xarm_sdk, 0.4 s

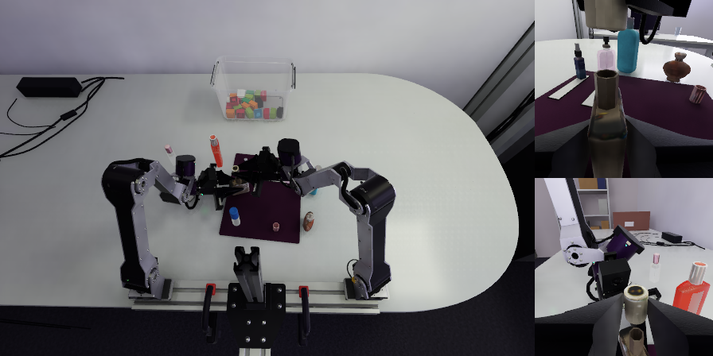R 326 67 141, 19 95 -26, 98 -19 2, 21. L 328 69 42, 21 -92 -34, -98 -22 -1, 25. Camera -135 -35 884, 50 1 -86, 0 -100 -1
right.set_servo_cartesian([326.0, 67.3, 141.0, 175.6, -74.9, 83.4])
right.set_gripper_position(201)
left.set_servo_cartesian([328.4, 68.5, 41.9, -178.0, -70.0, -79.1])
left.set_gripper_position(239)

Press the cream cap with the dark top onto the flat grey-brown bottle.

right.set_servo_cartesian([326.0, 67.3, 125.0, 180.6, -74.9, 78.8])
right.set_gripper_position(0)
left.set_servo_cartesian([328.4, 68.5, 41.9, -177.8, -70.1, -79.3])
left.set_gripper_position(0)
